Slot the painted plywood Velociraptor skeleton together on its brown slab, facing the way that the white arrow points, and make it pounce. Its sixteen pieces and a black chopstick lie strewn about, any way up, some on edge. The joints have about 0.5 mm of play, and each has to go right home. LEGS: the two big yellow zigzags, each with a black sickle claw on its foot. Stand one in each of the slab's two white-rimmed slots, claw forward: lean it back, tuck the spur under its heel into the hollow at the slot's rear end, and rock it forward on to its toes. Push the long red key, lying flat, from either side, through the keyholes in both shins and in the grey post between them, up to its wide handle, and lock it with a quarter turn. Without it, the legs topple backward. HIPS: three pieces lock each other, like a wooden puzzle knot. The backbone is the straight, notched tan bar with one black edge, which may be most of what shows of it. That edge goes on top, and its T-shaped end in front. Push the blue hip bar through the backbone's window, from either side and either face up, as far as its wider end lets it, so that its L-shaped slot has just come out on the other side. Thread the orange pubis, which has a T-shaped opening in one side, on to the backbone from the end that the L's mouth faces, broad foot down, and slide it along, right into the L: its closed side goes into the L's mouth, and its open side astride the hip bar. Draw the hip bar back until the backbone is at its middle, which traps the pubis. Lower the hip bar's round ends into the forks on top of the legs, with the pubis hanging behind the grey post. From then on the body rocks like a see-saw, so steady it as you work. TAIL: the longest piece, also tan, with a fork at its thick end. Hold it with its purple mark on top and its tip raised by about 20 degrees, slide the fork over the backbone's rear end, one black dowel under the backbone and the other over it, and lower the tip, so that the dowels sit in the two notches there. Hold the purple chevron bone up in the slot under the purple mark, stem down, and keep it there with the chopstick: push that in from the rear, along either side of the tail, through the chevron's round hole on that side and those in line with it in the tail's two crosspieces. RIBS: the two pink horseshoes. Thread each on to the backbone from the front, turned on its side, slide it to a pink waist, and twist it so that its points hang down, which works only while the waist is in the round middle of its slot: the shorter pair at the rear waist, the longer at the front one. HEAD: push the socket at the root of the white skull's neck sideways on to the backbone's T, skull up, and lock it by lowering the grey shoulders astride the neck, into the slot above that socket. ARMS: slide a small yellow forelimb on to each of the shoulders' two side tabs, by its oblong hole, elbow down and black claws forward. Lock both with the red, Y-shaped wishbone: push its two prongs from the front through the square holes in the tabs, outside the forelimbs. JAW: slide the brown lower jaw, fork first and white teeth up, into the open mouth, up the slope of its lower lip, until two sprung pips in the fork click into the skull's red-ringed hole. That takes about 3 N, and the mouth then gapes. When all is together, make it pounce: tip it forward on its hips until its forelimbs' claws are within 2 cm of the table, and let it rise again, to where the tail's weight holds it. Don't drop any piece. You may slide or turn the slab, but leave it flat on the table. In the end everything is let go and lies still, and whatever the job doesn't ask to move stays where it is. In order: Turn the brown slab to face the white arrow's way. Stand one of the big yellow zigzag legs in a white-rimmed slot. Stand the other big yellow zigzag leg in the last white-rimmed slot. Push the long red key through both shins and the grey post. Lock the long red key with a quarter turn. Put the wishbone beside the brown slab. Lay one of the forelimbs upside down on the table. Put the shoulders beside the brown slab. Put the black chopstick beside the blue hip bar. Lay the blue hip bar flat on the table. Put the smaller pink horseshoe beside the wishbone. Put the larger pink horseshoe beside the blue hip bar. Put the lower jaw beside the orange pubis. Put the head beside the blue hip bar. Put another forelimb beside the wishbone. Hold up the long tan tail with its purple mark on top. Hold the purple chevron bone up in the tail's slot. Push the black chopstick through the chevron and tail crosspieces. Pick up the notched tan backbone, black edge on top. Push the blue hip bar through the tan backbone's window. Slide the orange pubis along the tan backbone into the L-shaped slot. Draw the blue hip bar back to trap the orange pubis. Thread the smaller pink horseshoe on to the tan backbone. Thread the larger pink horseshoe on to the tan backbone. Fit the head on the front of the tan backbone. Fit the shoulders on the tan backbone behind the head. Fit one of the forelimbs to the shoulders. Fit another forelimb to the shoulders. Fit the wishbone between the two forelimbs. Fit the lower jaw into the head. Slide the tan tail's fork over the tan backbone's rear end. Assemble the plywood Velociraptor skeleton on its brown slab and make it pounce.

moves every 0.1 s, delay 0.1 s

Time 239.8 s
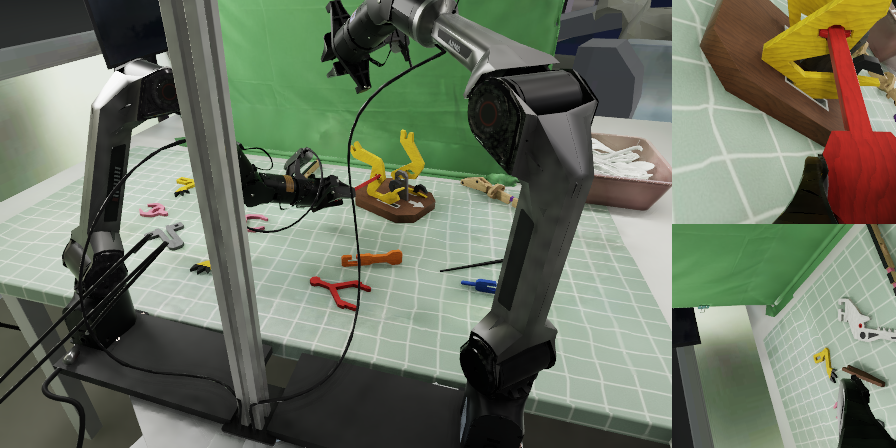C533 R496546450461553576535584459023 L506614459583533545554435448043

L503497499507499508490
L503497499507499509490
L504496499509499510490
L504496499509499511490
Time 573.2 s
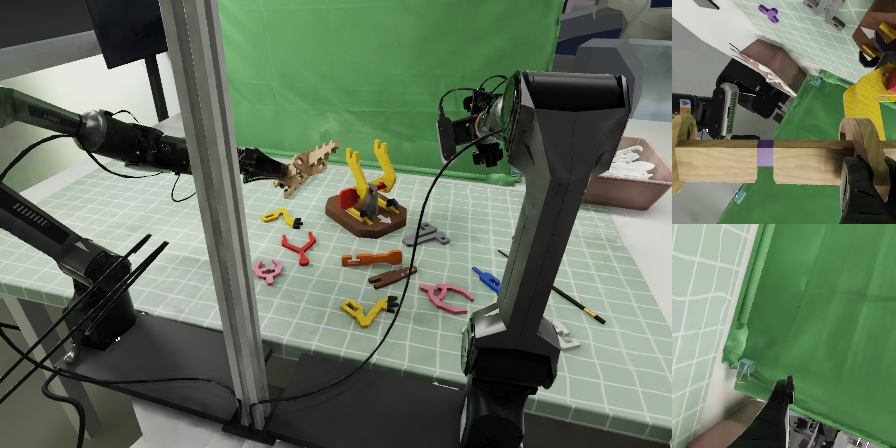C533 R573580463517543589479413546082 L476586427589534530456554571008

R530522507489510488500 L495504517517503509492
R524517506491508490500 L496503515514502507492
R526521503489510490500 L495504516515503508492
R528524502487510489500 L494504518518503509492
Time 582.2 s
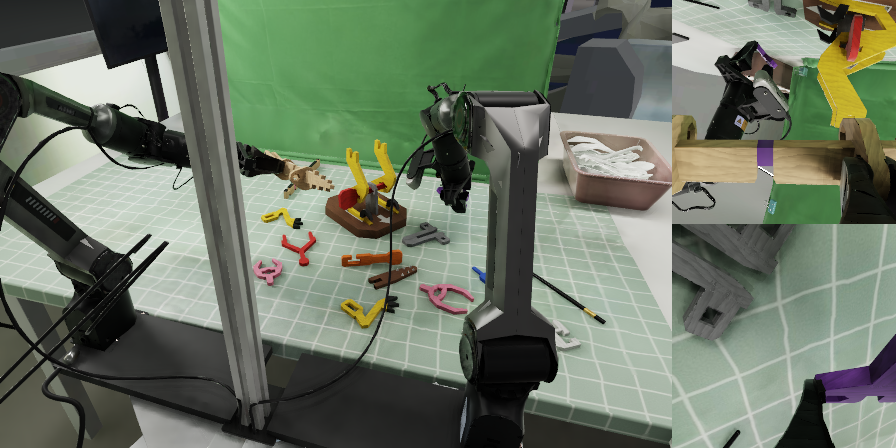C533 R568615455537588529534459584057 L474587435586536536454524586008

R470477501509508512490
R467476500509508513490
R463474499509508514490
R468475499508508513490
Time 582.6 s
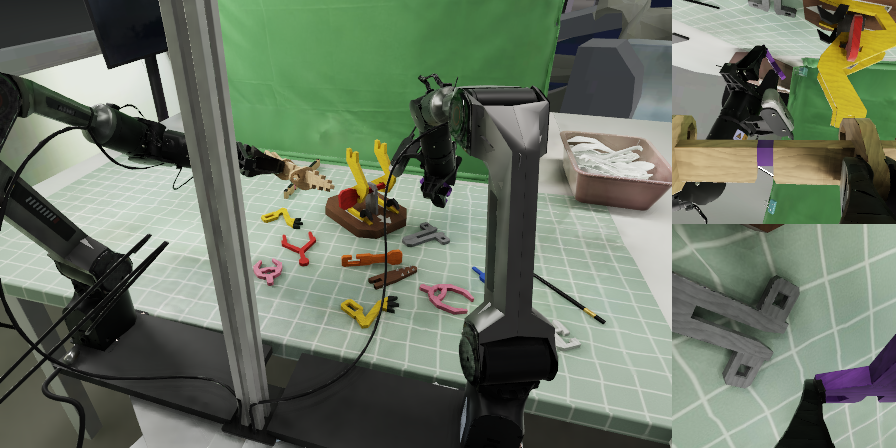C533 R558612455528590532547458577057 L474587435586536536454524586008

R465474498508508514490
R463474497508508515490
R467474497507507513490
R466473496507507514490
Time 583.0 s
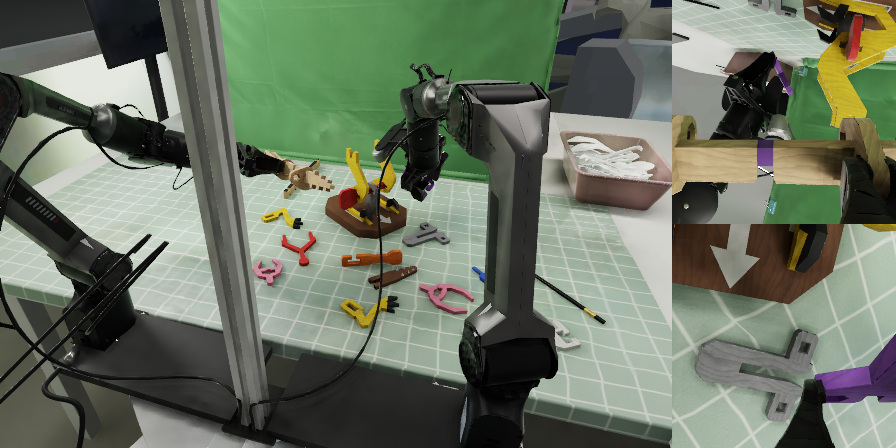C533 R547608455518592536560461570057 L474587435586536536454524586008

R463472495507508516490
R467473495506507514490
R465472493506507515490
R463471492505507516490
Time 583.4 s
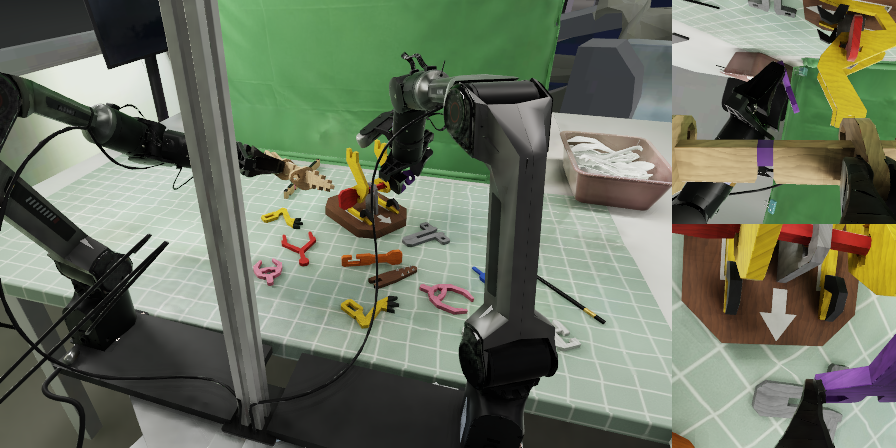C533 R536603453508592539571467563057 L474587435586536536454524586008

R467472493505506515490
R465472491504506516490
R464470489504507517490
R467470490504506516490
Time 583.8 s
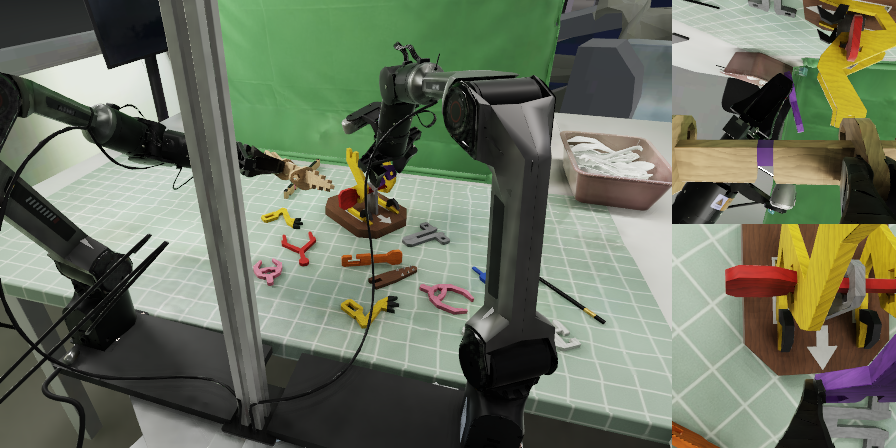C533 R525599450497591541580478556057 L474587435586536536454524586008

R465469488503506516490
R464469486503506517490
R467470487502505516490
R467468485502505517490
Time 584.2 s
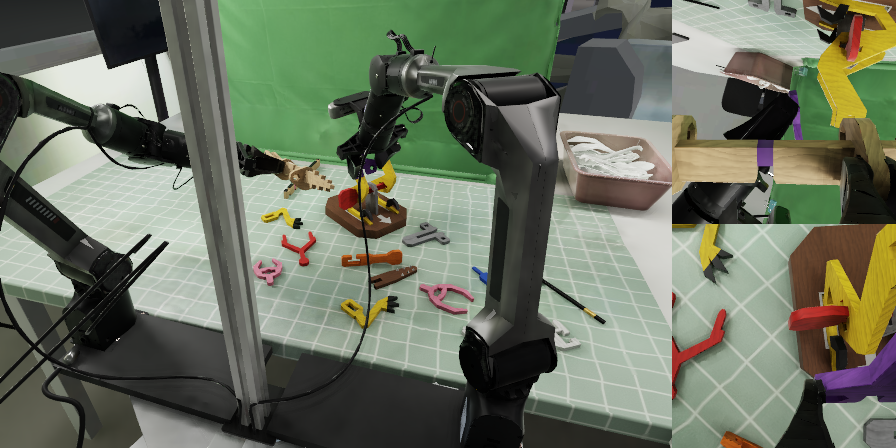C533 R513593446485590542586491550057 L474587435586536536454524586008

R466468484501505517490
R469469485501505516490
R468468483500505517490
R467466481500505518490
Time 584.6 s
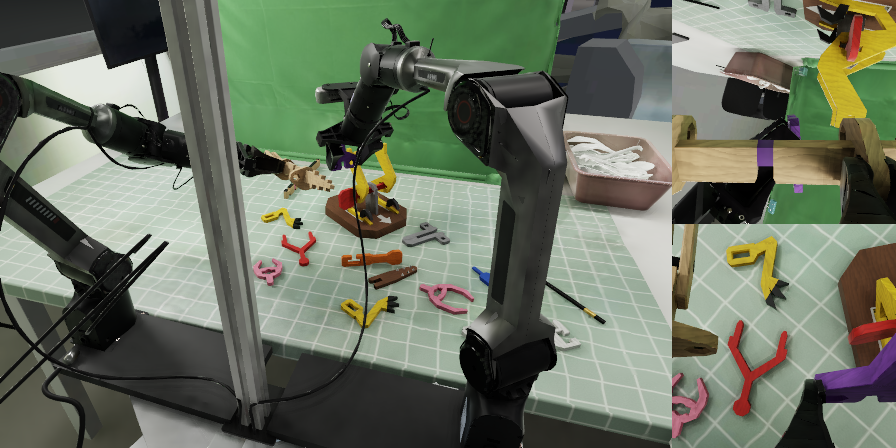C533 R503588442474587542590506544057 L474587435586536536454524586008

R470467482500504517490
R473468482500504515490
R477470484500503513490
R480472485500502512490
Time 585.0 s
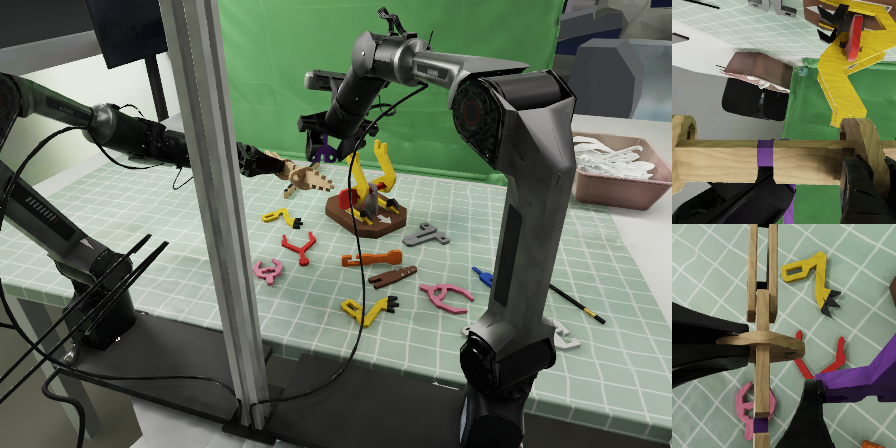C533 R493582436463584540590522538057 L474587435586536536454524586008

R483474487501502511490
R486476489501501509490
R490478492502501507490
R493484494502500506490
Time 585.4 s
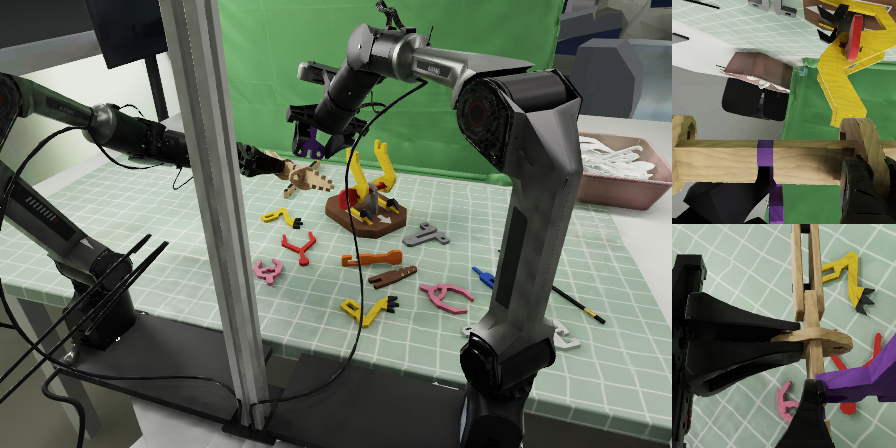C533 R488579432456581539589531535057 L474587435586536536454524586008

R495488494503500505490
R495491494503500504490
R495493494503500503490
R495493494503500503490
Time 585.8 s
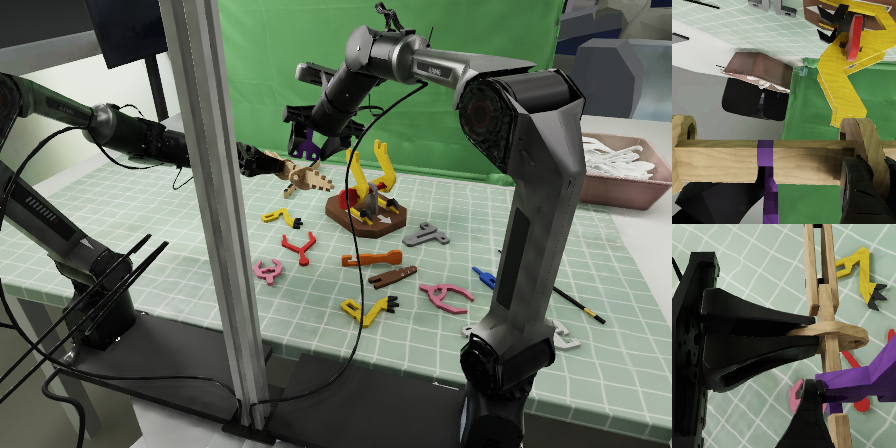C533 R486579431454580538588534534057 L474587435586536536454524586008

R497491496504500503490
R498488498504500503490
R499487499504500503490
R499486499504499502490
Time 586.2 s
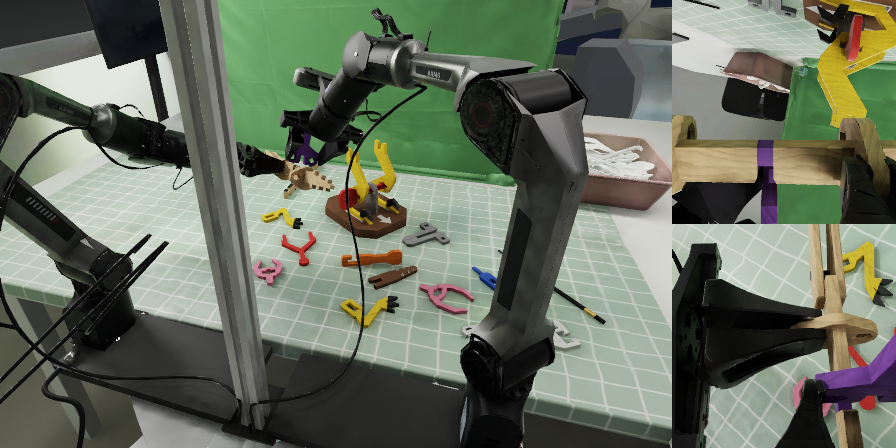C533 R485580430454580538588535533057 L474587435586536536454524586008

R499486499504499502490
R499486499504499502490
R499488500503499502490
R499492500
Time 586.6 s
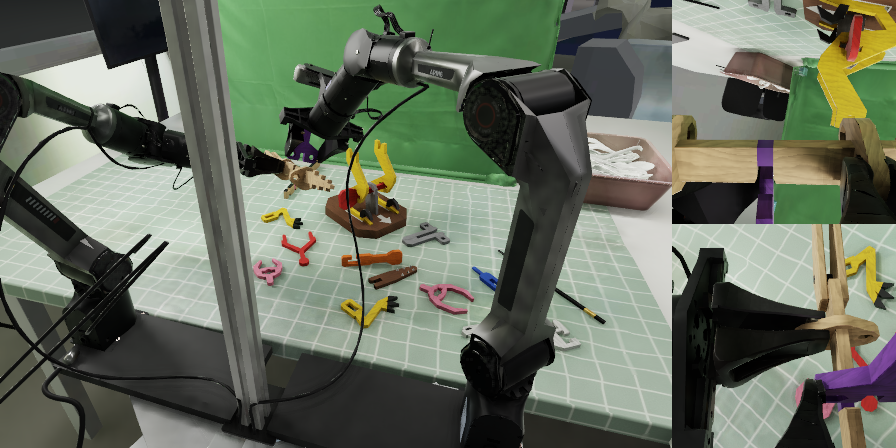C533 R485578429453579540587535534057 L474587435586536536454524586008

R500496501
R500497501
R500498501
R500498501
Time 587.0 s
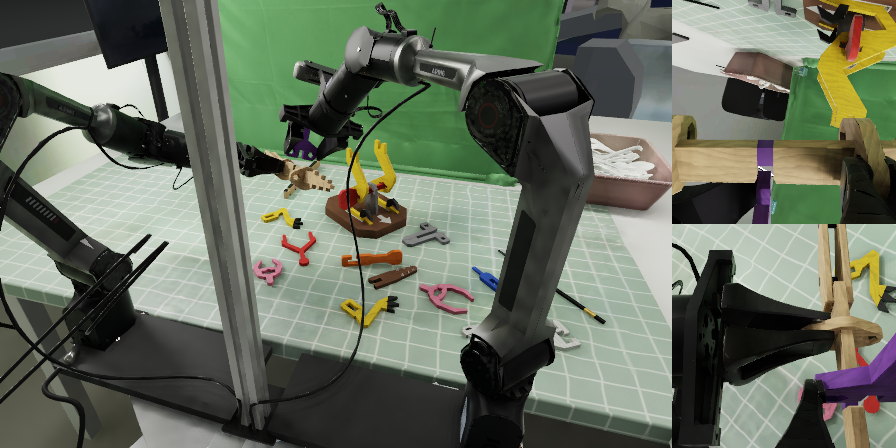C533 R485577429452578540587535535057 L474587435586536536454524586008

hold
hold
hold
hold
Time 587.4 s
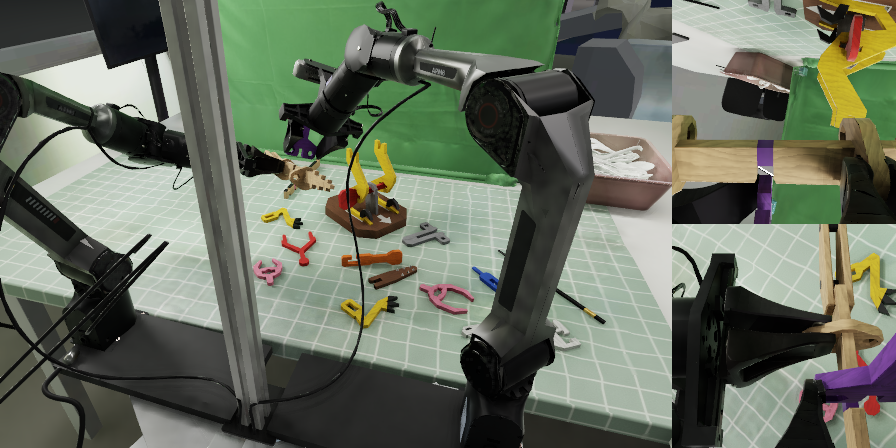C533 R485577429452578540587535535057 L474587435586536536454524586008

hold
R499503499
R498506498
R498508498
R498510497499500501490
R498512496
R498512495
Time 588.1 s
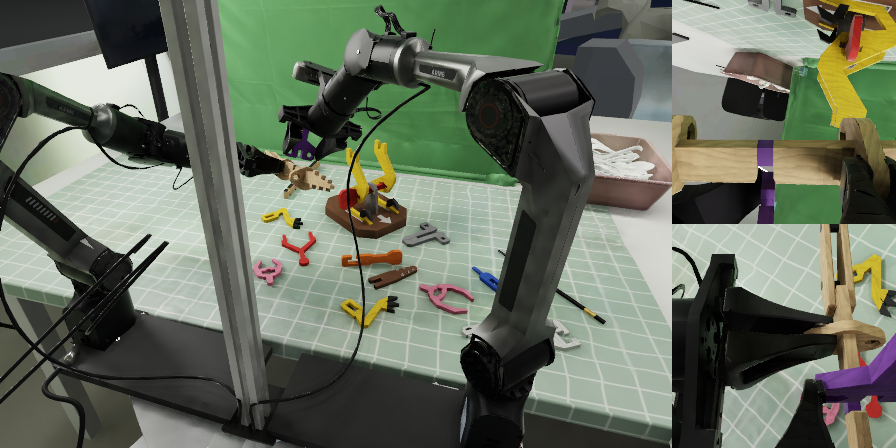C533 R484578429451577541586536535057 L474587435586536536454524586008

R499510496
R499510496
R499511496
R499510496
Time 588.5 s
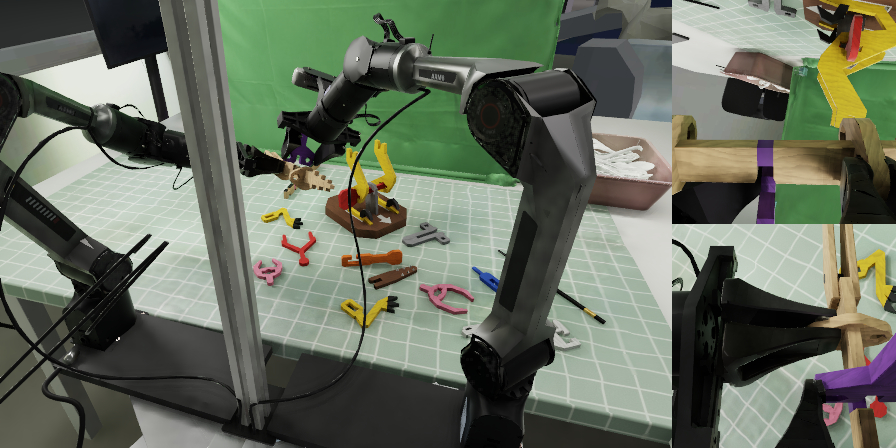C533 R483580428451577541586537535057 L474587435586536536454524586008

R499511496
R498511495
R499510496
R499510496
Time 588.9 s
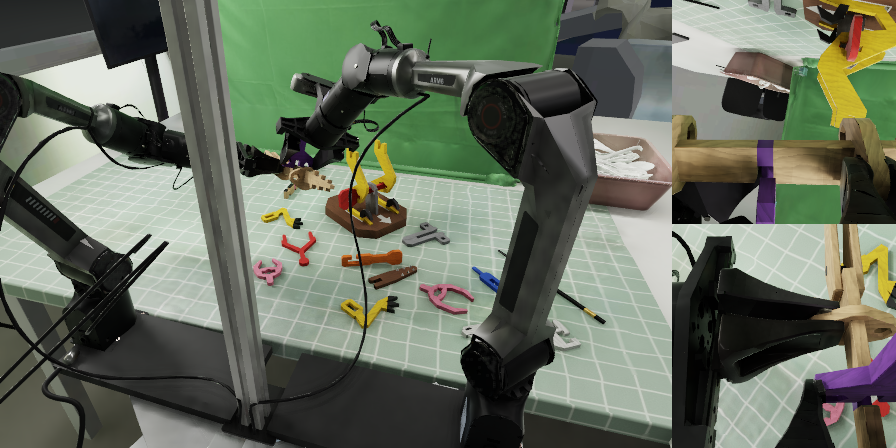C533 R483582428451577541586537535057 L474587435586536536454524586008

R499511495
R499510495
R499511495
R499511495
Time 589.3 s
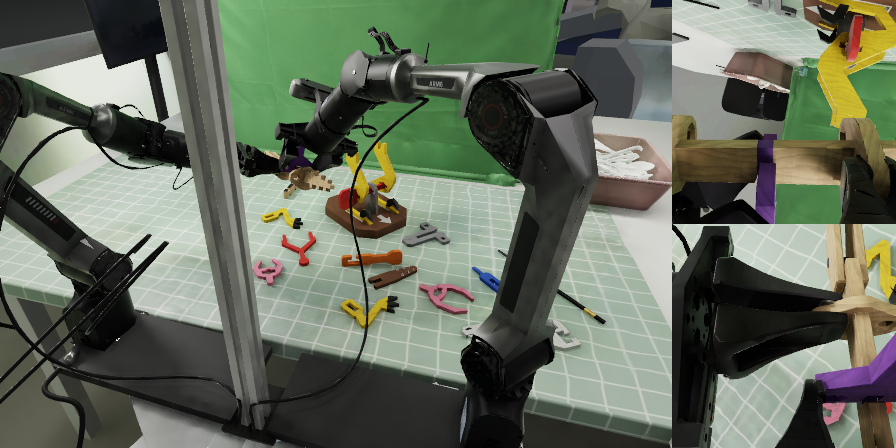C533 R482584427451577541586536535057 L474587435586536536454524586008

R499510496
R500509496
R500507496
R500507496
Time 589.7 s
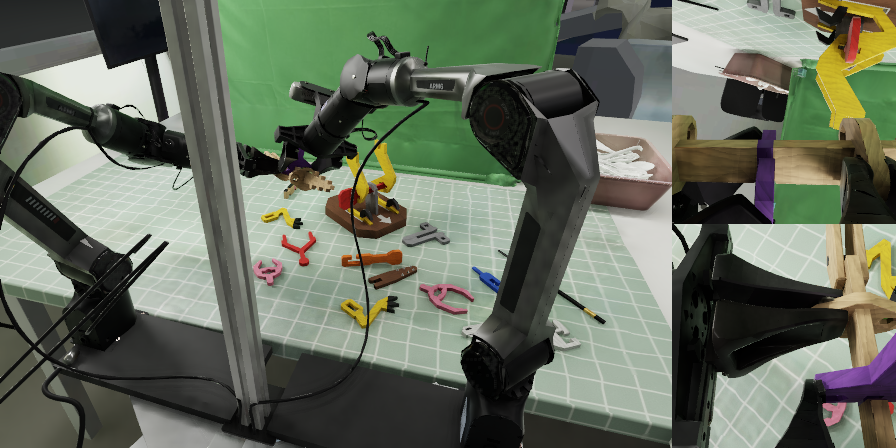C533 R482585427451576542586537535057 L474587435586537536454524585008

R500507496
R500507496
R500506497
R500504499
R500502500
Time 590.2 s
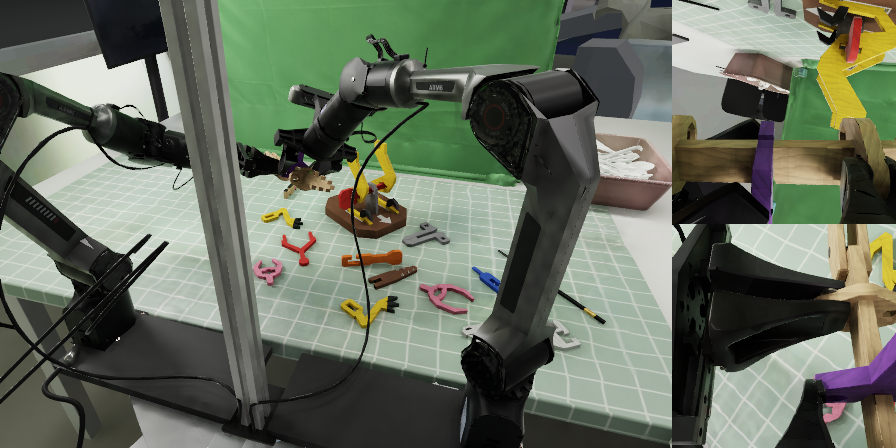C533 R482586426451577541586536535057 L474587435586537536454524586008

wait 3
R500503500
R500504500498500501490
R500504499
R500503500
R500503500
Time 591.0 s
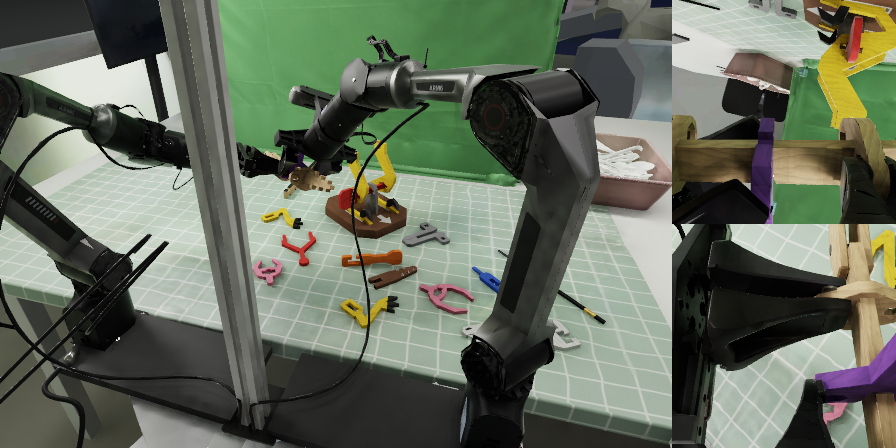C533 R482586426450577540586537535057 L474587435586536536454524586008

R500503500
R500503500
R500503500
R500502500
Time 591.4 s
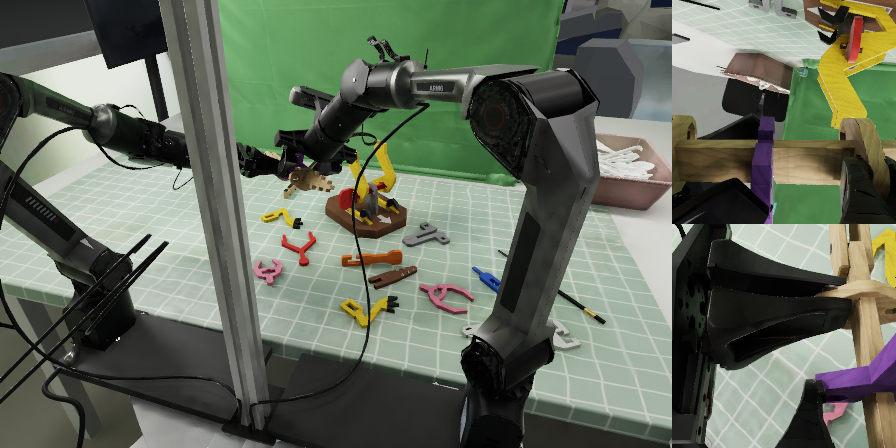C533 R482587425450577540586538535057 L474587435586536536454524586008

R500502500
R500502500
R500502500
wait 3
R501500500
R502498500
R501498500
R501498500
R501498500
hold
R501498500
R501498500
R501498500
hold
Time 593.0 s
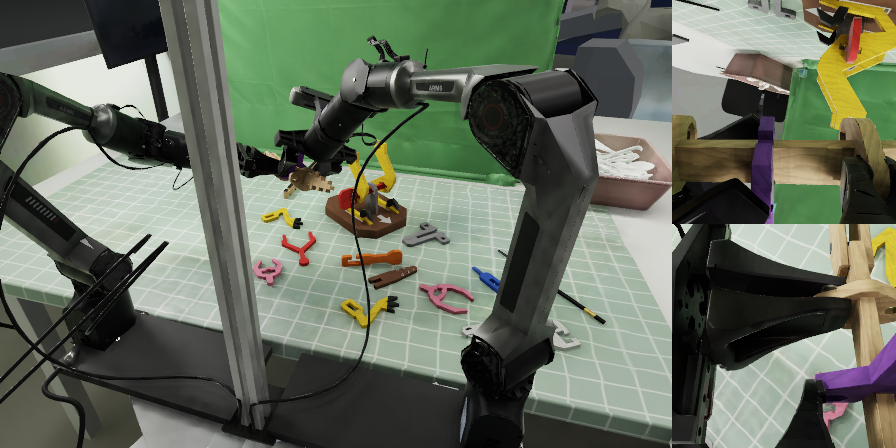C533 R482587426450577539586538535057 L474587435586537536454524586008

hold
hold
hold
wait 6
R501499500500500500514
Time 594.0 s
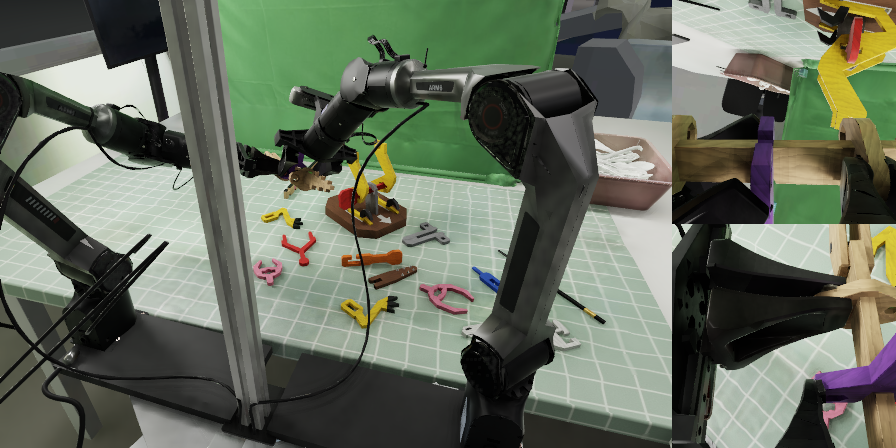C533 R482587425450577539586538535057 L474587435586537536454524586008

R501499501500500500512
R500499501500500500510
R499498502
R499497502
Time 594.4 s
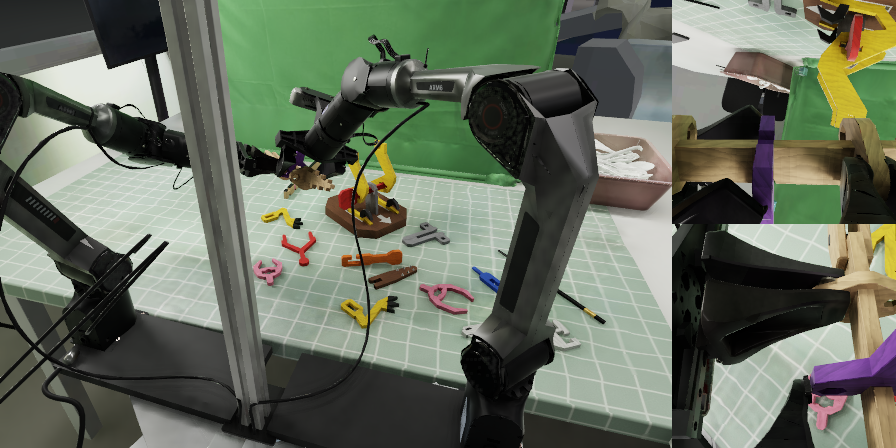C533 R482587425450578538586538535068 L474587435586536536454524586008

R499498502
R504493498
R508488494
R512482490
R514478488
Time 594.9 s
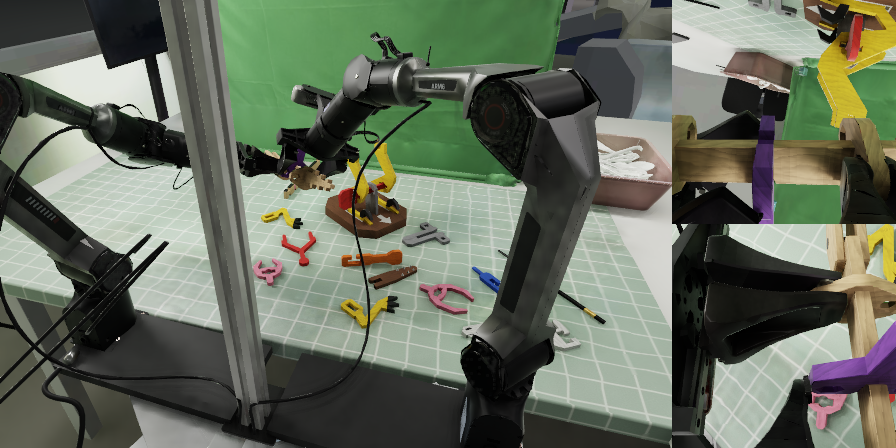C533 R483585425450578538586538535068 L474587435586536536454524586008

R510484491
R506490494
R503495497
R503496498
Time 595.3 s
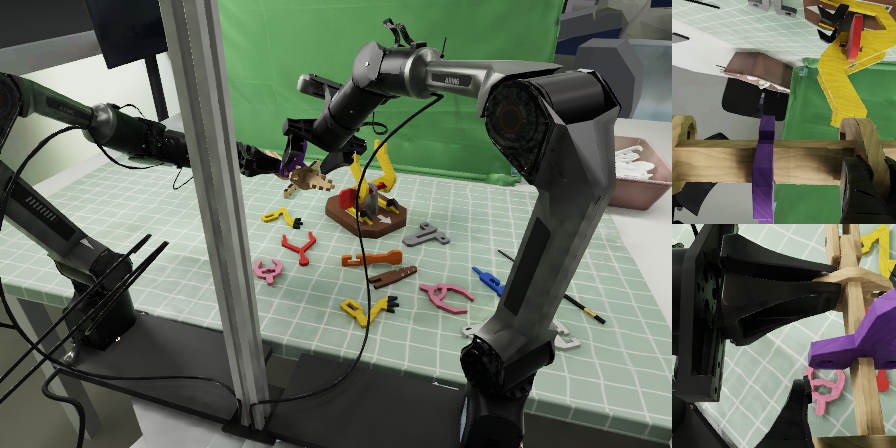C533 R486581422449578538585538535068 L474587435586536536454524586008

R502496499
R502496499
R502497499
R501498499
hold
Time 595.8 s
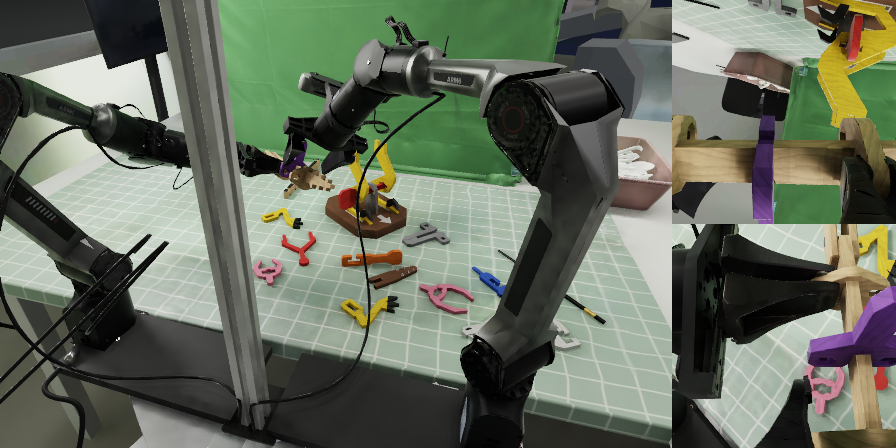C533 R486580422450577538586538535068 L474587435586536536454524586008

hold
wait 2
L500512503496502503492
L500525507493503506492
L500535512489502508492
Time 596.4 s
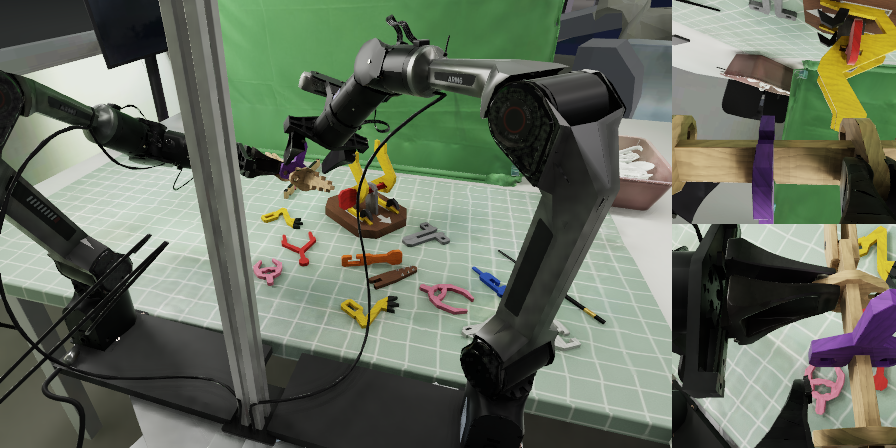C533 R486580422450577539586538535068 L474589435586538535454525585008

L500537517487501508492
L500531526487497505492
L500525534487494503492
L504505537495494500492
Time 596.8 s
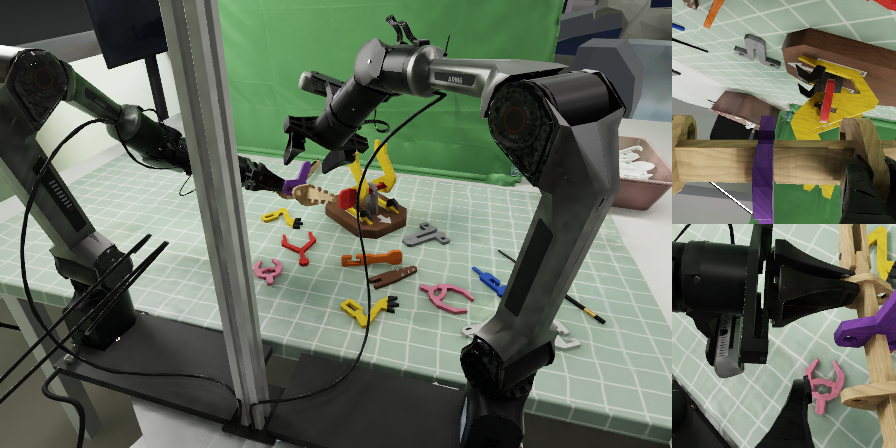C533 R486580422450577539586538535068 L474601441582550529451533581008

L508488538502495499492
L506486527504497499492
L504481528504494498492
L502478530503492496492
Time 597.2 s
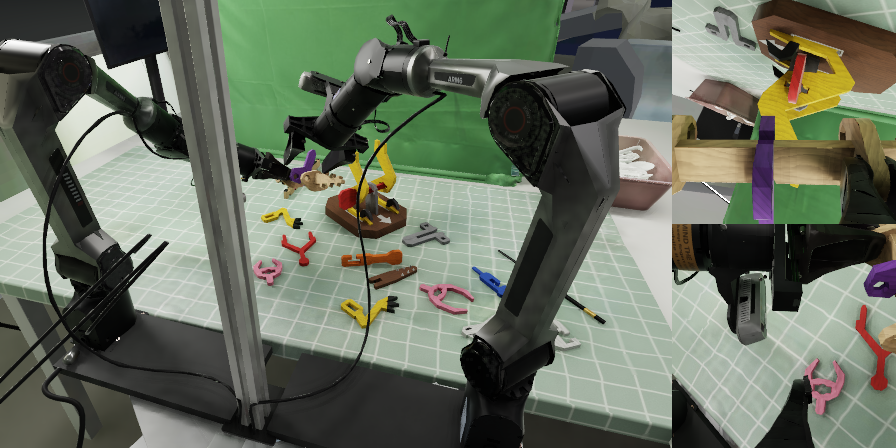C533 R486580422450577539586538535068 L476599451581548533448534579008

L501481526502492496492
L500477528501490495492
L498474530501489493492
L498479525501490494492
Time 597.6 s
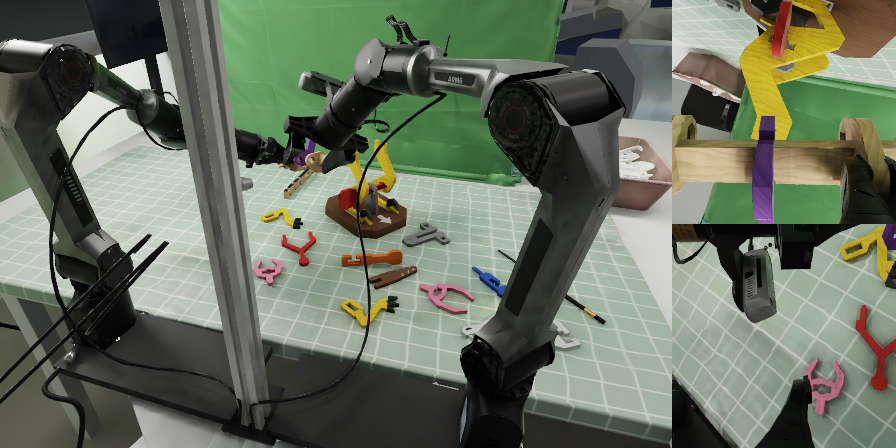C533 R486580422450577539586538535068 L477592459581544540444534575008

L496475524501490493492
L493471524500488492492
L493461522502488490492
L493453518504489489492
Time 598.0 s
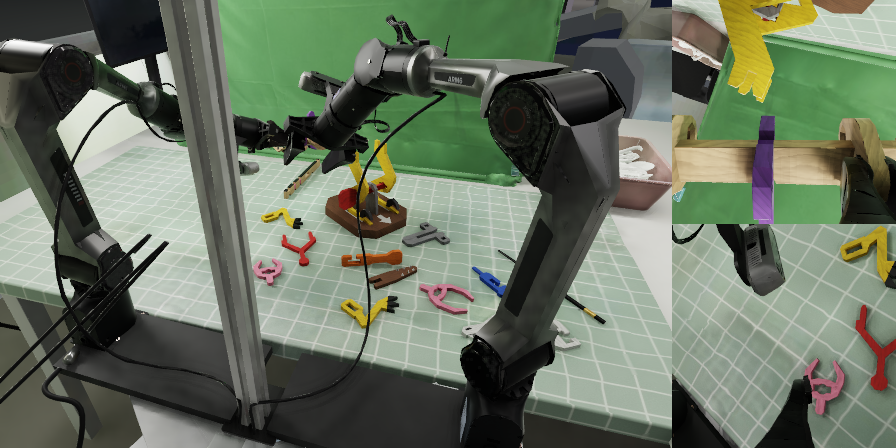C533 R486580422450577539586538535068 L476585466579537548439539569008

L495463511504492492492
L497462505506495493492
L500459500507497494492
L501465499506498495492
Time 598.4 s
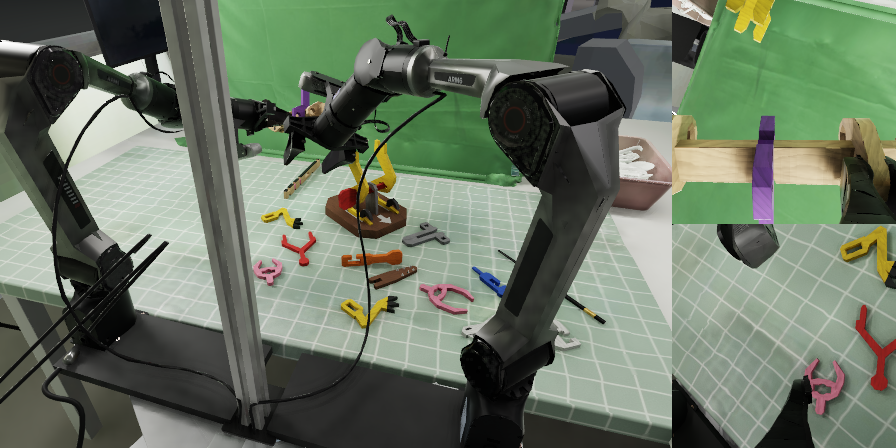C533 R486580422450577539586538535068 L475574469578529556438541566008

L508463499507502494492
L515462499507506493492
L522457497509509491492
L526456495509512490492
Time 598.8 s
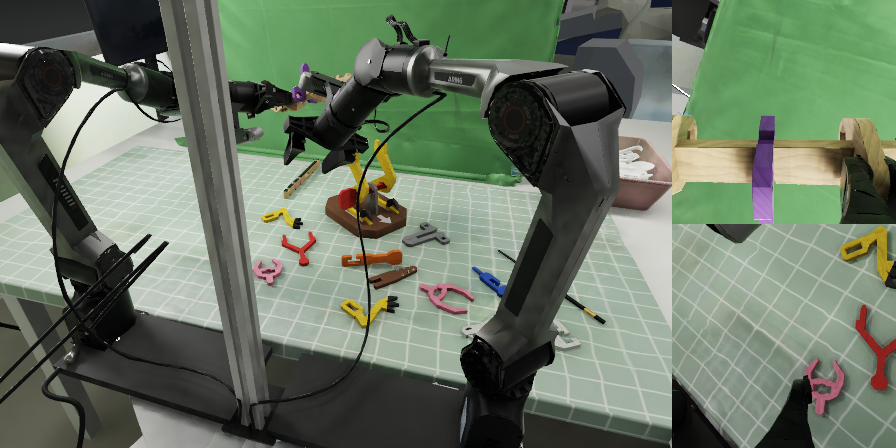C533 R486580422450577539586538535068 L477563469581520556441539571008

L527460494508513490492
L526461493508514491492
L524462491509514491492
L523462489509514491492
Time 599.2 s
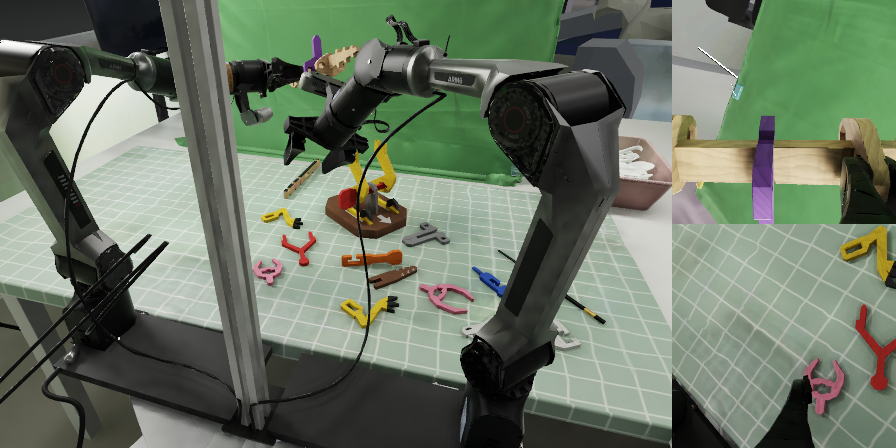C533 R486580422450577539586538535068 L485551467589506546456538581008

L522463488509514492492
L520463487509513492492
L519464486509513492492
L518466484509514492492
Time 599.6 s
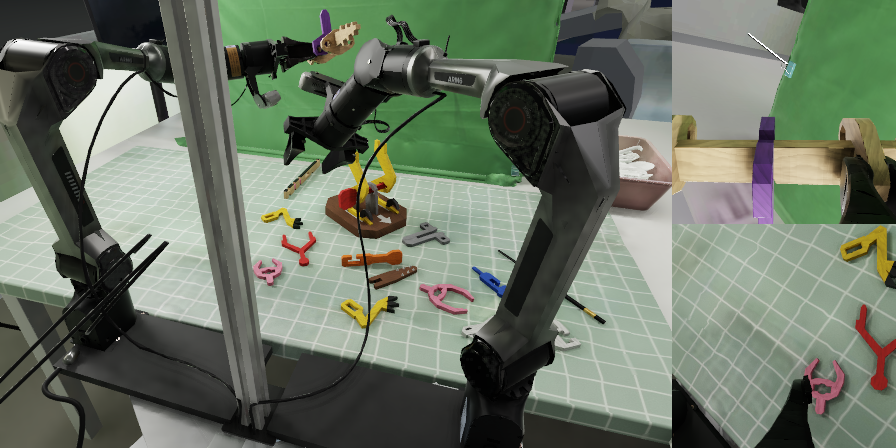C533 R486580422450577539586538535068 L491540464594495532471533590008

R510498501498503500500 L512476489506510494492
R520496501496506501500 L507486493503505496492
R530503507492511502500 L503494497
R536512512489515502500 L502496499
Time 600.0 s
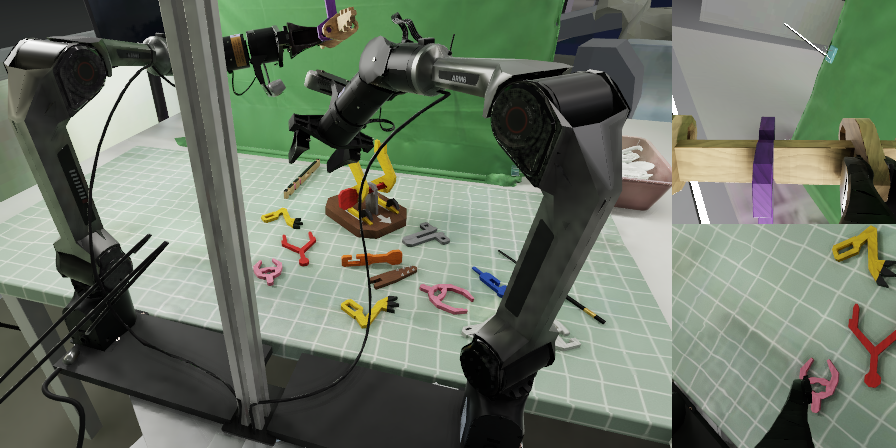C533 R490579423451578539587539531068 L495534461597488523482529594008

R528514511490513502500 L502496500
R528517511489514503500 L502497500
R531521512488515504500 L501497500
R526520510489513503500 L500498500
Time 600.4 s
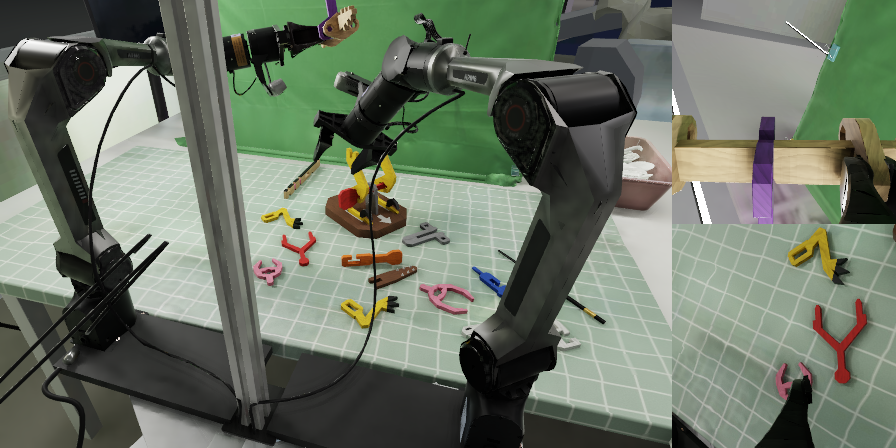C533 R500582426455580540589543514068 L495533461597487522482529594008

R528521509489514504500
R531522509488516504500
R526519507489513504500
R528520506489514505463
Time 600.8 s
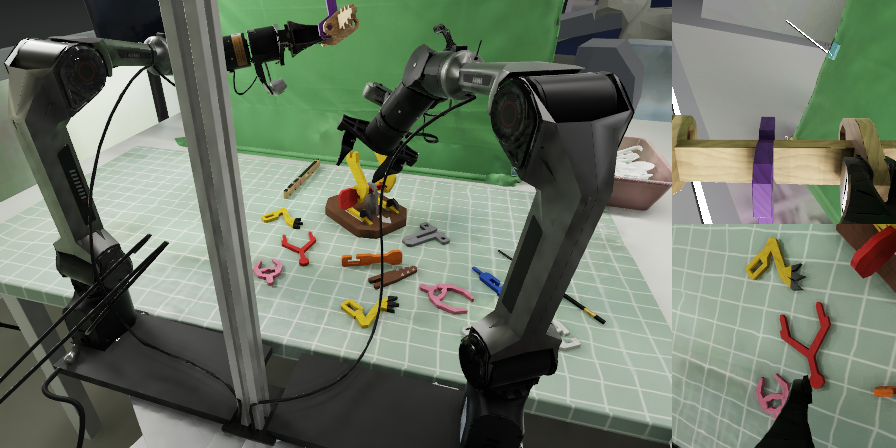C533 R511587430459582539588546495068 L495533461597487522482529594008

R531521506488516506463
R525518504490513505477
R527519503489514505495
R531520502488516506500
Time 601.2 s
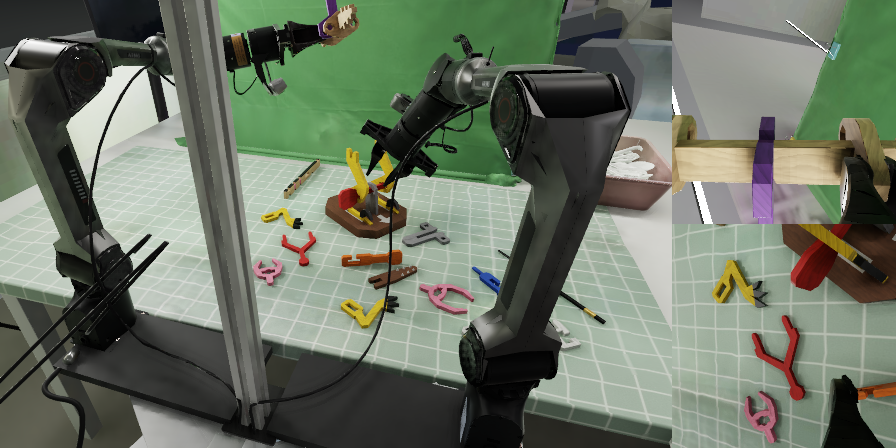C533 R520592432462584538584549477032 L495533461597487522482529594008

R525517502490513505500
R527518501490514506500
R531519500489516507500
R524516499490513506500
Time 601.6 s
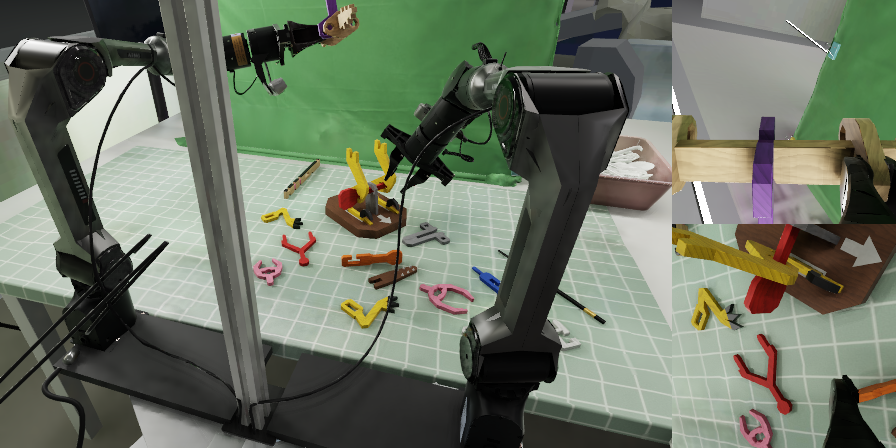C533 R529596432464585537577550460031 L495533461597487522482529594008

R526517497490515507500
R530518496489516508500
R537520495488520510500
R538521494488521510500
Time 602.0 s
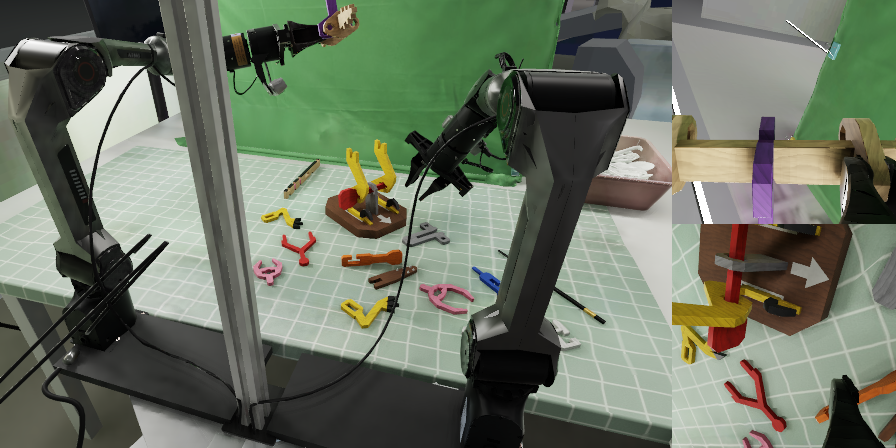C533 R540600432465586536565550443031 L495533461597487522482529594008

R537521492488521511500
R536520491489521511500
R535519490489522512500
R534519488489522512500
